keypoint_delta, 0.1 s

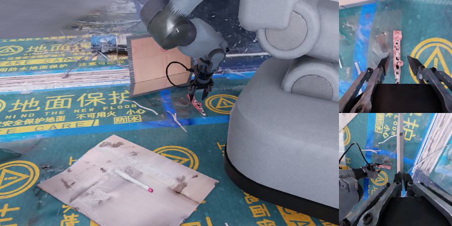R -2 396 1310, -1 100 0, -45 0 89, 7. L 113 646 1203, -11 91 39, 96 -1 29, 49. Camera 674, 0 51 86, 100 0 0

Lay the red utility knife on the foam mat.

R500500500497500506503500494 L497514505494501497503500500
